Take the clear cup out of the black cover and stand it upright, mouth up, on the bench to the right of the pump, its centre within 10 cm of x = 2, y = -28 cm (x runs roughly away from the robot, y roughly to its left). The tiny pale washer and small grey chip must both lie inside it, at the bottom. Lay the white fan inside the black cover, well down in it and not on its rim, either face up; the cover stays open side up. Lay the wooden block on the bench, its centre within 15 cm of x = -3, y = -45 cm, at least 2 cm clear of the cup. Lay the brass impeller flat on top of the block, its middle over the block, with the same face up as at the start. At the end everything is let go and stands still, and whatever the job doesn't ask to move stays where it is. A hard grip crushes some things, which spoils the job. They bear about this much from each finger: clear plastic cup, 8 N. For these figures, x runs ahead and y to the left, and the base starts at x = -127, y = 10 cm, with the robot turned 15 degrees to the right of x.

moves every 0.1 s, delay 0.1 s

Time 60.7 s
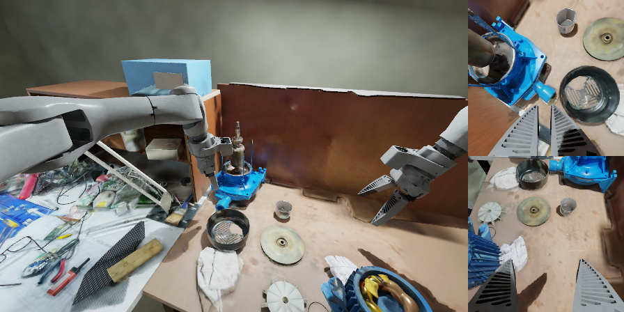C530 R608616361459591511526500597119e630527269 L482623400515597521523518404023e424520317 E500530

L479536482493493503500e501511502
L437599442480481510500e506532505
L447584449483484509500e505528504
L456563453486488508500e505524503
L478532473493494504500e503512501
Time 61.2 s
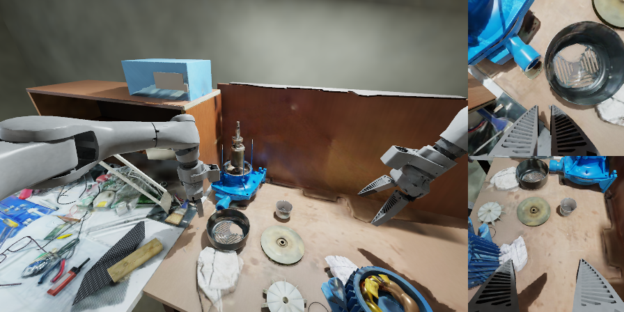C530 R608616361459591511526500597119e630527269 L465649384503600505539503408023e425528318 E500530

L488518484496497502500
L500502498
L500502498
L500502498
L500502498
hold
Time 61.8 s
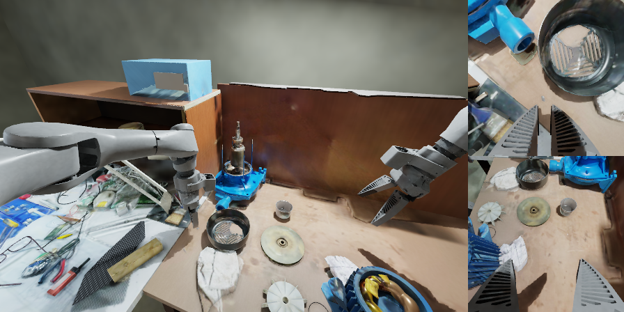C530 R608616361459591511526500597119e630527269 L461655379500600500542500409023e426530318 E500530

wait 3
L501504502
L502507503
L503508503
L503507503
L502507503
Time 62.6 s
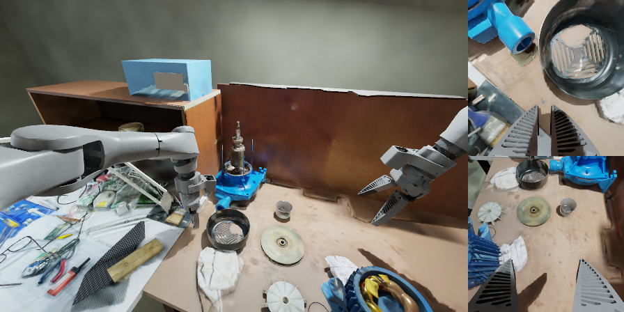C530 R608616361459591511526500597119e630527269 L461658380501600500543500410023e428531319 E500530

L502506502
L502506502e509499502
L502505502e509498502
L502500505
L502500504
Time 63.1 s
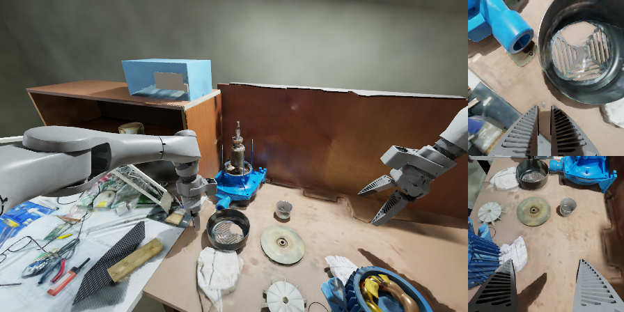C530 R608616361459591511526500597119e630527269 L462661380500600499542499409023e431532319 E500530

L501502503
L501502502
L501503501
L501503501
L501503500
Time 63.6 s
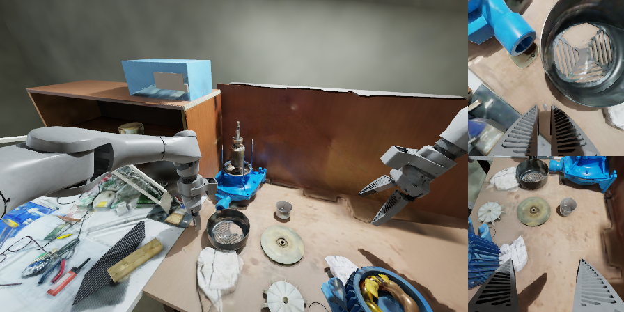C530 R608616361459591511526500597119e630527269 L462662381501600500543499410023e432533320 E500530

L500503500
L500503501e505498501
L500503501e506497501
L502499504
L502500504
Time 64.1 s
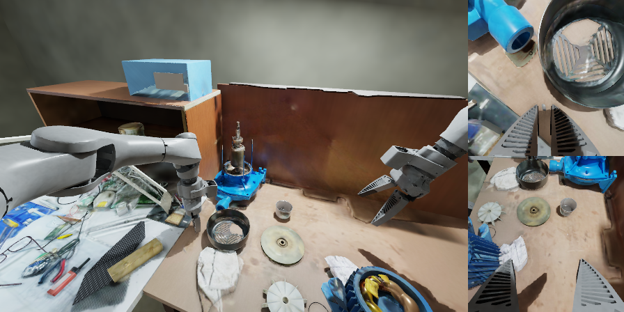C530 R608616361459591511526500597119e630527269 L462664381500600499543499410023e433533320 E500530

L502501503
L500502501
L500503500
L500503500
L500503500
L500503500
L500503500
L500503500
L500502500
L500502500
L500503500
L500503500
L500502500
L500502500
L500503500
L500503500
L500502500
L500502500500500501483
L500503500500500501483
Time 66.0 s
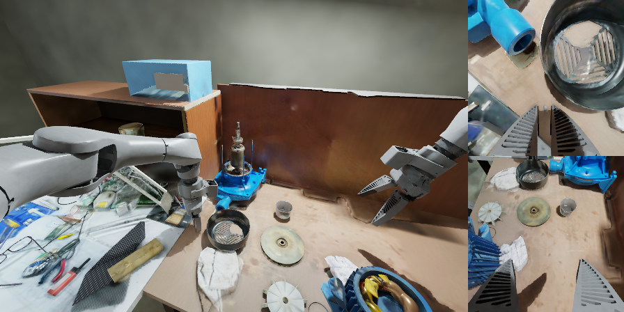C530 R608615362459591511526500597119e630527269 L462664382501600500543500409017e433533320 E500530

L500500499500500500494
hold
hold
hold
L500500500500500501507
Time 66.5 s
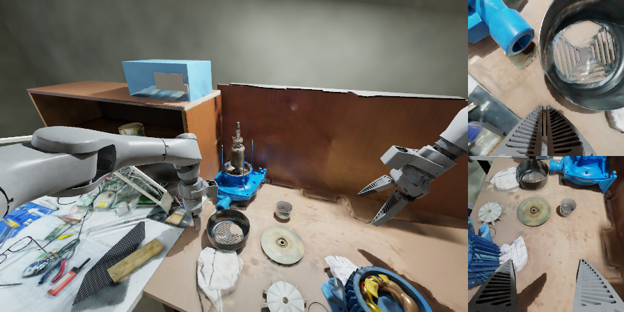C530 R608615362459591511526500597119e630527269 L462664382501600500542500409006e433533320 E500530

hold
hold
hold
hold
L499494501
L499488501
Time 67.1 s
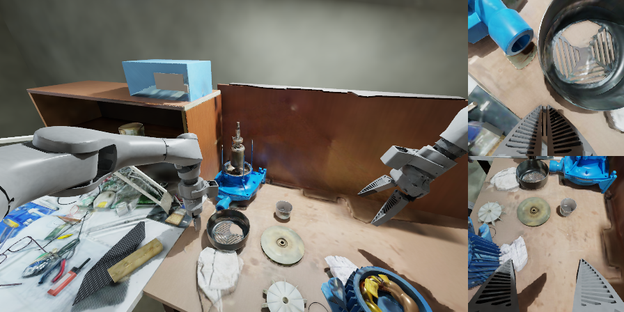C530 R608615362459591511526500597119e630527269 L463664381500600500542500409006e433532320 E500530

L500488500
L500488499
L500487498
L500485499
L500485499
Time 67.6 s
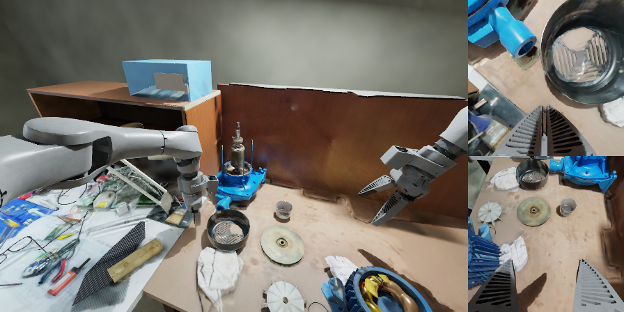C530 R608615361459591511526500597119e630527269 L462657382500600501542501409006e432528320 E500530

L500490499
L500491499
L500489498e501487500
L500486498e501484499
L502482504
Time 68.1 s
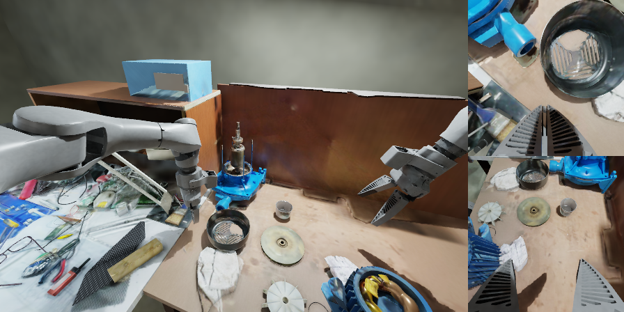C530 R608615361459591511526500597119e630527269 L462652381499600499543500410006e431524319 E500530

L503488503
L502496500
hold
L501501498
L501501498
hold
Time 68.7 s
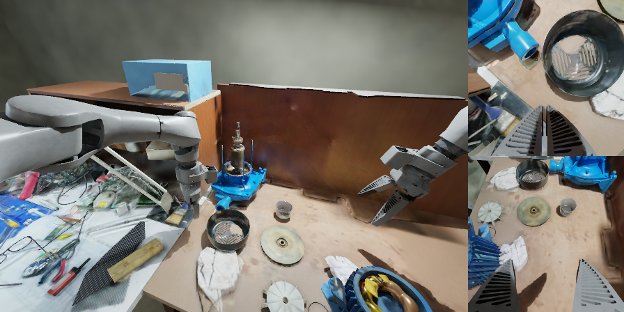C530 R608615361459591511526500597119e630527269 L462648382500600501542501409006e431520319 E500530

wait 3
L512489510504504499500e501491499
L539463530514512496500e502470496
L561440543522517494500e503454491
L555442535520514495500e504459491
L528468518510507498500e503479495
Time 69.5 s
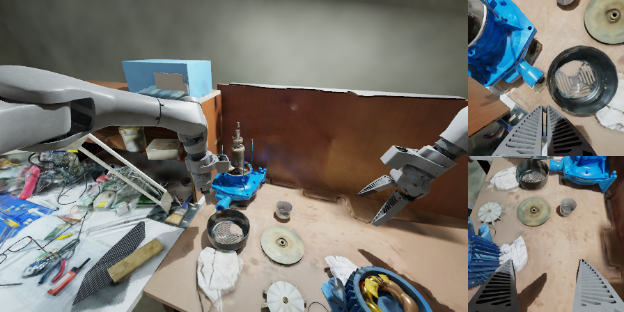C530 R608616361459591511526500597119e630527269 L477634391506598518529516406006e432511317 E500530

L508490506503502500500
L502498502
L501499502
L501499502
hold
